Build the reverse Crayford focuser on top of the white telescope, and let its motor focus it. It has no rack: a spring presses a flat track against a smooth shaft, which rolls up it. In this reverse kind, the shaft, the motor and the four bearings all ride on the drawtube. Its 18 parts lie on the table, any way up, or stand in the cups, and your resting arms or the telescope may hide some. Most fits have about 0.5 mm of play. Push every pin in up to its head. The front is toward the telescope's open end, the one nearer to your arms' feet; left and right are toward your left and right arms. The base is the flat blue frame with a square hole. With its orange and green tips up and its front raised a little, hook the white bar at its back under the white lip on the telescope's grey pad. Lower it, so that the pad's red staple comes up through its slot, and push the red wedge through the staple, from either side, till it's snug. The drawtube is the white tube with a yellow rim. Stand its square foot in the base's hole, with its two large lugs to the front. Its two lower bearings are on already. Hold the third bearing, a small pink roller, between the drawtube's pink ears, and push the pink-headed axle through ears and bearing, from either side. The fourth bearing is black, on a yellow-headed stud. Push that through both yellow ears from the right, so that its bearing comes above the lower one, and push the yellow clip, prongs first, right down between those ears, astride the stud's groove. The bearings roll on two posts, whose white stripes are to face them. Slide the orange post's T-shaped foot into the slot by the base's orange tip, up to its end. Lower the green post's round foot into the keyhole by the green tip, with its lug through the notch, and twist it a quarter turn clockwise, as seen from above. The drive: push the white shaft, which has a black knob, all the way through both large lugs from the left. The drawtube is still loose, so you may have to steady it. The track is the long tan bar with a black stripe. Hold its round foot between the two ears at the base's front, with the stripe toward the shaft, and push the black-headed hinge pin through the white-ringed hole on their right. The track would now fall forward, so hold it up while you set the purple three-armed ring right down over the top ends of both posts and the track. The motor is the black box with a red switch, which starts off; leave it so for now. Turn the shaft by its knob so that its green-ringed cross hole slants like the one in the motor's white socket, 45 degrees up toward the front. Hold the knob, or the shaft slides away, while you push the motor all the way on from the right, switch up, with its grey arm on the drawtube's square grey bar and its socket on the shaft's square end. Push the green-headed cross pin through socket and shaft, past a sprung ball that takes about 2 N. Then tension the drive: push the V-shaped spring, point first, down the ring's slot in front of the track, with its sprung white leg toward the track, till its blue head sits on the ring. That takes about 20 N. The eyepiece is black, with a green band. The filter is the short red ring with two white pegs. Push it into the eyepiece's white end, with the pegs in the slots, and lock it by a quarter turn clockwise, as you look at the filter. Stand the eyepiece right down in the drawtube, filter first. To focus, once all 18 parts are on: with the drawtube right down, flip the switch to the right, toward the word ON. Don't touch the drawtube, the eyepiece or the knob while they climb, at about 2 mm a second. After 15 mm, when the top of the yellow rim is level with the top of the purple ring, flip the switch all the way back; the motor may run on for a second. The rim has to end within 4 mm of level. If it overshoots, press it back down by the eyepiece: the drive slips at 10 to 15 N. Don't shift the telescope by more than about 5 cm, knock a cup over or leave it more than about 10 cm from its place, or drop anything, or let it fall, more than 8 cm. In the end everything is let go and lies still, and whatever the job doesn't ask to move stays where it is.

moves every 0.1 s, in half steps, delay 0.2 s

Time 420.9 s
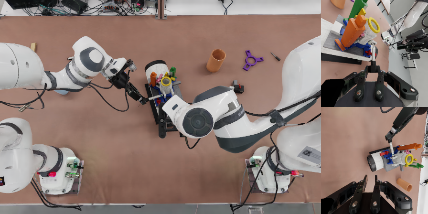C569 R521694314499595533498467594026e635602322 L481706337566562457523429433032e382590291

L505506502
L508506502
L509508504
L511508503
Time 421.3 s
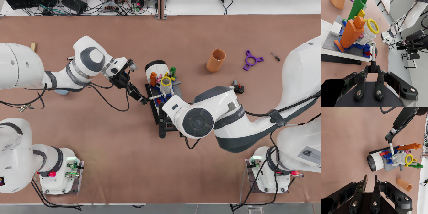C569 R521694314499594533498467594026e635602322 L481705337566562457523429433032e382590291

L511510503
L512512505
L514512504
L514512506
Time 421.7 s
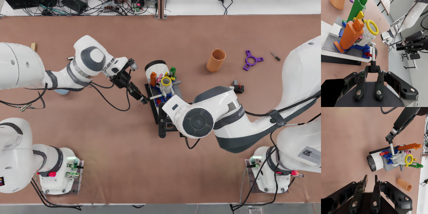C569 R521694314499594533498467594026e635602322 L482705338566562457523429433032e383590291

L514512504
L513512502
L511510503
L511510503
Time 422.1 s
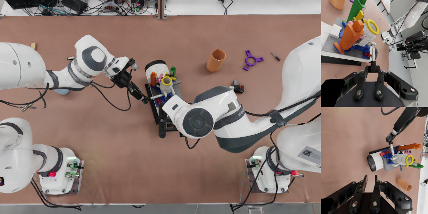C569 R521694314499594533498467594026e635602322 L483705338565562457523430433032e384591291

L511508503
L511508503
L511508503
L508506502
L503504501
hold
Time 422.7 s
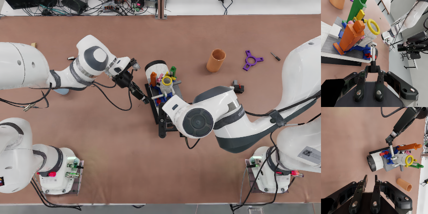C569 R521694314499594533498467594026e635602322 L484706338565563457523430433032e386591292

L493498499
L492498498
L492498498
L492498498
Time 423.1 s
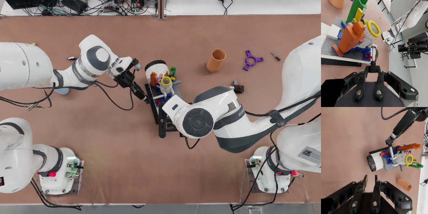C569 R521694314499594533498467594026e635602322 L485706339565563456523430433032e387591292

L493498495
L493500495
L493500495
L494498497
L498498496
L501498497
L504498498
L506498499
L512498501
L514498501
L517498502
L519498506
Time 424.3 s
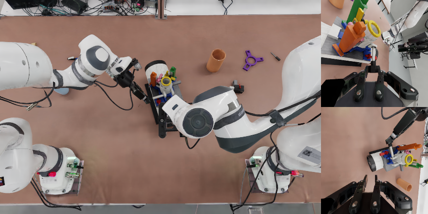C569 R521694314499594533498467594026e635602322 L485706339565562456523429433032e387591292

L524498507
L527498508
L531498511
L533500512
L536502512
L538502511
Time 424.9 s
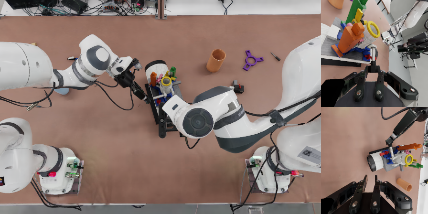C569 R521694314499594533498467594026e635602322 L486706339565562456523429433032e388591292

L538504511
L539504513
L539504513
L538502511
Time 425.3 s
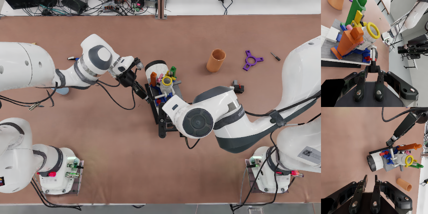C569 R521694314500594533498467594026e635602322 L488706339565562456523429433032e389592292

L533502512
L530502509
L524502507
L523500506
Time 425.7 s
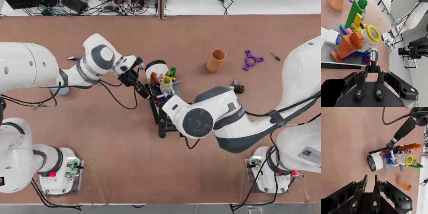C569 R521694314500594533498467594026e635602322 L490706340565563457523430433032e391592293

L522500507
L522500507
L521502505
L516502505
L510502502
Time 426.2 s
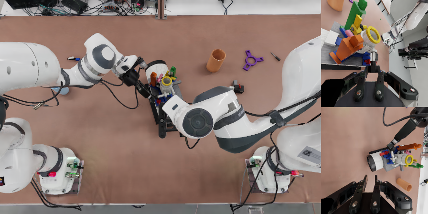C569 R521694314500594533498467594026e635602322 L492706341565562456523429433032e392593293

hold
hold
L496500497
L496500497
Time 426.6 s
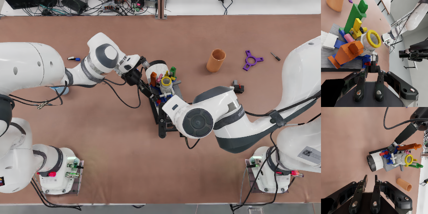C569 R521694314500594533498467594026e635602322 L493706341565562456523429433032e394593293

L496500497
L496500497
L496500497
L496500497
L496500497
L496500497
L500500500
L503500501
L508500502
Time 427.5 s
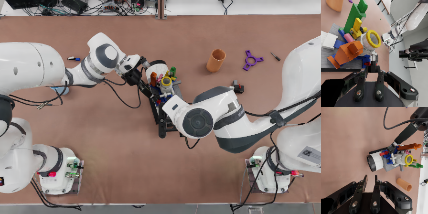C569 R521694314500594533498467594026e635602322 L494706341565562456523429433032e395593293

L511500503
L514500506
L519500506
L523500508
L525500509
L528500510
L528500510
L529500512502498499490
L531500511
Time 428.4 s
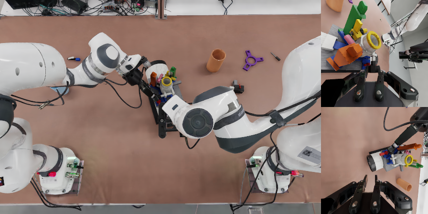C569 R521694314500594533498467594026e635602322 L495706341565562456523429433032e395594293

L525500509
L523500508
L520500507
L517500507
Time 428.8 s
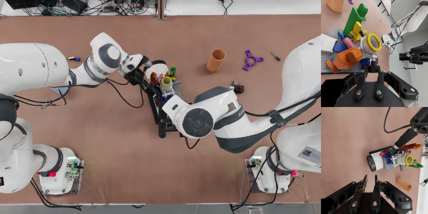C569 R521694314500594533498467594026e635602322 L496706342565562457524429434032e397594293

L517500507
L517500507
L517500507
L514500504
L512500505
L512500505
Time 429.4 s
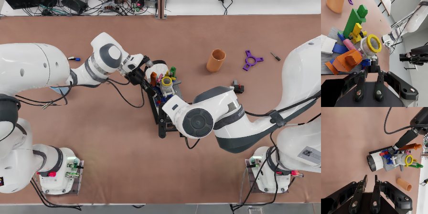C569 R521694314500594533498467594026e635602322 L497706342565562457524429433032e397594293

L512500505
L512500505
L512500505
L512500505
L509500504
L506498503
hold
L499498503
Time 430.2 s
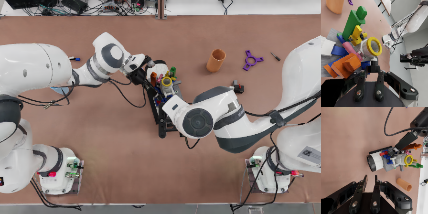C569 R521694314500594533498467594026e635602322 L499706342565563457524430433032e398595294

L499498503
L499498503
L499498503
L499498503
L499498503
L499498503
L499498503
L499498503
R516506509485500492500 L499498503496500497490
R533512519468500487500 L499498503491500496490
R546514527454500482500 L499498503491500496521
R553514531443498483500 L499498503494500497521
R552510529434498488500 L499498503496500497521
R550510521431498494500 L496500502499502498515
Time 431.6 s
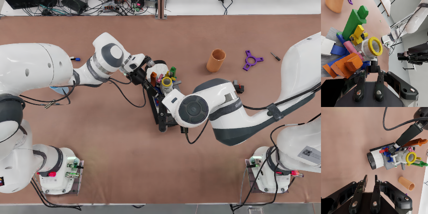C569 R525695319507597522499478598026e636605325 L499706342566561456523427435036e399595294

R543506520429498499500 L489504501
R537502519429498504500 L486506503
R530498522431500512500 L476496511
R526496527433502515500 L469486514
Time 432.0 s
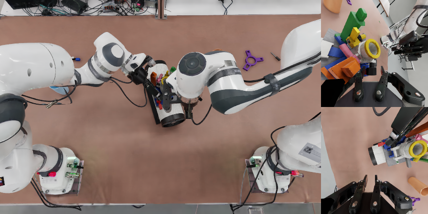C569 R531696326510599494501506600026e643613334 L500706343567560455523427436052e400596295

R524496537437506522500 L449476523504500503500
R522494545439508526500 L430466531505498504500
R522496549445510532500 L411468534505494509500
R519496553450512534500 L401468531503490510500
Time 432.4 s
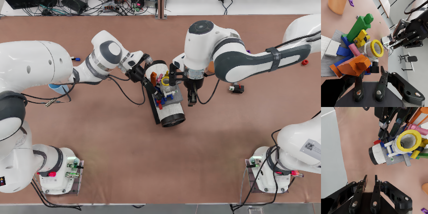C569 R533696334503596472505528596026e650622341 L497706346567560456524427436052e399595295

R513498536460510531500e570584524 L409474517503488510500
R512500535465510532500 L406480512503486510500
R511502537471512531500 L404486511504486512500
R515504544474512532500 L400490513505484513500
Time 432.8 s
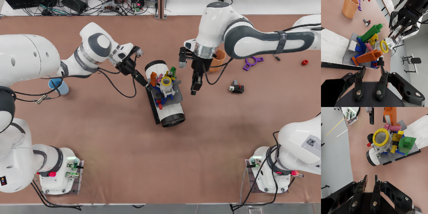C569 R537696347486587454509548587026e662634345 L485703355567563462530429436052e392593295

R523506551477514533500 L396490517505484513500
R527508554479514534500 L394490518505484513500
R528510553482516535500 L394490518504484512500
R519506531484510529500 L420490507503488510500
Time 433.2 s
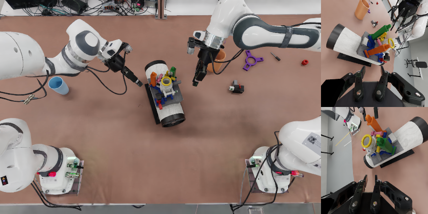C569 R540697359471582451512554583026e670640344 L472704361565569468540433437052e384591294

R521508530487510527500e556554486 L420492507502488508500
R522512533492512527500e556552481 L418496508503486510500
R530516543495514528500 L408498515506486511500
R526514527494510523500 L424496507505488509500
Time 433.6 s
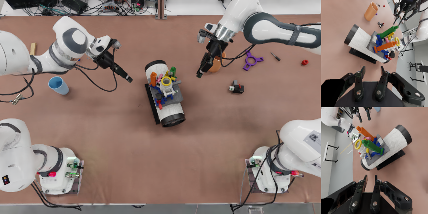C569 R545698370458577452514558580026e678646342 L461704366564572473547436439052e378590293

R532516526495510525505 L422494508504488507500
R533518528497510524505 L419494509505488509500
R539522534500512525505 L410498514505486509500
R528520519501508522500 L427494507504488507500
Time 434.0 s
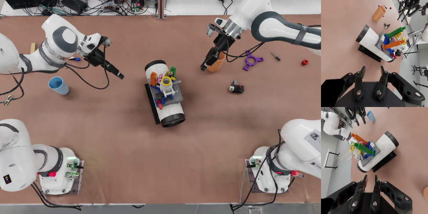C569 R551700380448574457518558579030e684649338 L449705371562575479554439441052e373590292

R534522521502510521500 L427496507504488507500
R536526521504512520500e551542464 L423498509504488507500
R542528527507514521500e553540460 L415500514505488509500
R533526512507508517500 L431498507506490506500
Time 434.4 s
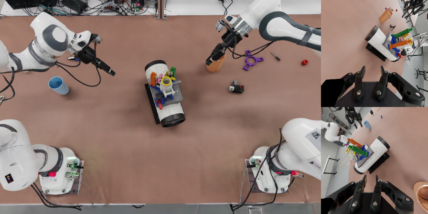C569 R558702388441572462521558578031e689651335 L439706375560578483559442444052e370590291

R537526510509508516500 L430498508506490506500
R541526512509510516500 L428500509506488506500e461498473
R546528518510512515500 L417502515505488509500e464498476
R533524507509508516500e539534463 L431500507504490507500
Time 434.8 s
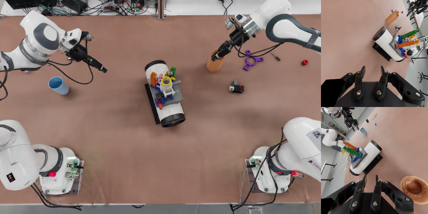C569 R566705396435570471526556579031e694652330 L428707380558580487564445446052e368590291

R537524505509508516500 L432502509505490509500
R538526507510508515500 L432504514506490511500
R547528511511510512500 L422506519506490511500
R533524503508506511500 L435504514505492509500
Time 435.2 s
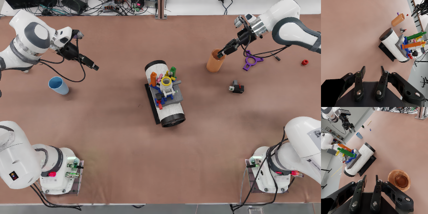C569 R576709404431570480531553579031e699653325 L417708384556582492569448450052e367590290

R537524501508508511500 L430506517505490509500
R538526503511508512500e534528457 L425508525506490511500
R547528507513510511500e535526452 L414512530507490512500
R534524495510506510500 L431510523506494511500
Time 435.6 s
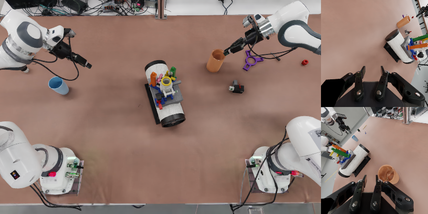C569 R585712410429570489537550578031e702654321 L407709388554584496573451453052e365590290

R540526494511508508500 L427516528505494513500
R542526498513508507500 L422520533506494515500
R550530500514510506500 L409524537505492518500
R535526493510506506500 L425522529504496516500
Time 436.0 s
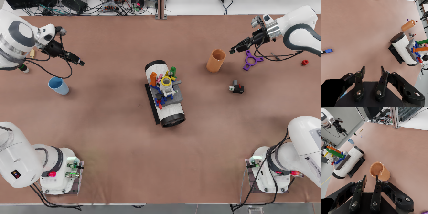C569 R597716416428569499544546577031e706655315 L396710393552585502578454458052e365590291

R536526490510506506500 L423524530503496514500
R539526493512506505500 L420524534504494516500
R548528497514508504500e523518454 L412524538506492515500
R533524489512504505500e519516460 L429520533504494512500
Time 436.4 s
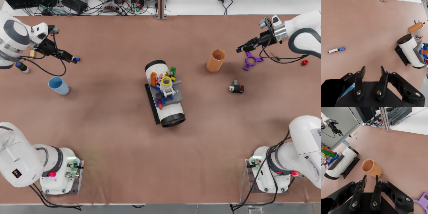C569 R607719420429570507549542576031e708655310 L386712396548588505582457461052e367590294

R536526487511506503500 L429520536506494511500
R541528487512506501500 L426522540506492511500
R551532489512508498500 L418524542506490511500
R534526484511504499500 L432520534504492512500
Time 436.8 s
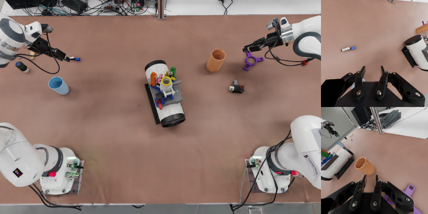C569 R619722424431570517555538574031e711656305 L373715402543590509586463465052e370592299

R538528482511504499500 L429522536504492512500
R542528482510506497500 L428522539504492512500
R551532484512508496500 L416524543506490511500e518522551
R534528479510504497500 L430520535503492510500e513518541
